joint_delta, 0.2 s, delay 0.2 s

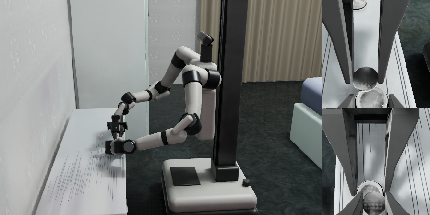R joints -26 18 -45 -102 0 38 -51, 497 130 35, 3 74 -67, 100 -5 0, 18. L joints -15 49 -22 -87 22 -13 -78, 494 155 12, -4 -89 -45, -100 5 0, 28. Torso joints 243. Base. Camera 410 1812 826, -8 -94 -34, -100 8 0

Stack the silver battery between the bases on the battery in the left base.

R503489494506495502508497 L500500500500500500500495 B500500500
